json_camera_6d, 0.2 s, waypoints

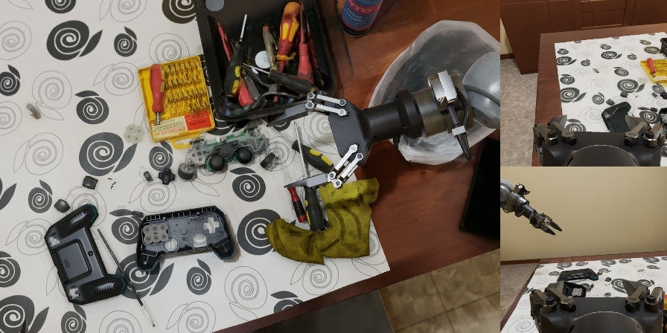R 40 -16 860, -94 30 15, -26 -94 21, 89. L -336 210 812, -7 -68 73, 99 -11 0, 89. Camera 999, 0 -20 -98
{"right": {"position": [0.040, -0.016, 0.860], "rotation": [-0.208, -0.155, -0.966, -0.265, -0.942, 0.208], "gripper": 0.089}, "left": {"position": [-0.336, 0.210, 0.812], "rotation": [-0.077, -0.726, -0.684, 0.994, -0.108, 0.002], "gripper": 0.089}}

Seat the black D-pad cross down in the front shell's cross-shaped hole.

{"right": {"position": [0.002, 0.015, 0.857], "rotation": [-0.048, -0.190, -0.981, -0.316, -0.928, 0.195], "gripper": 0.089}, "left": {"position": [-0.336, 0.210, 0.812], "rotation": [-0.077, -0.726, -0.684, 0.994, -0.108, 0.002], "gripper": 0.089}}
